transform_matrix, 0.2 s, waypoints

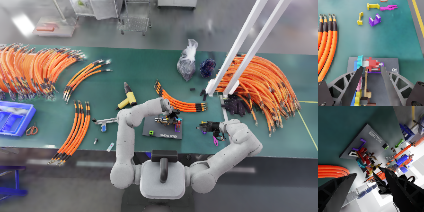R 391 -280 199, 23 81 -54, -65 54 54, 58. L 457 -118 163, -2 -50 -87, -100 3 0, 39. Camera -104 26 1395, 48 0 -88, 3 -100 1
right matrix: -0.729 -0.646 0.227 0.391 -0.226 0.540 0.811 -0.280 -0.647 0.539 -0.540 0.199; gripper: 0.058
left matrix: -0.030 -0.999 -0.017 0.457 -0.865 0.034 -0.501 -0.118 0.501 0.000 -0.865 0.163; gripper: 0.039

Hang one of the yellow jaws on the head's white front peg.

right matrix: -0.728 -0.647 0.226 0.391 -0.230 0.541 0.809 -0.280 -0.646 0.536 -0.543 0.199; gripper: 0.059
left matrix: -0.033 -0.999 -0.029 0.455 -0.869 0.043 -0.493 -0.112 0.494 0.009 -0.870 0.192; gripper: 0.059
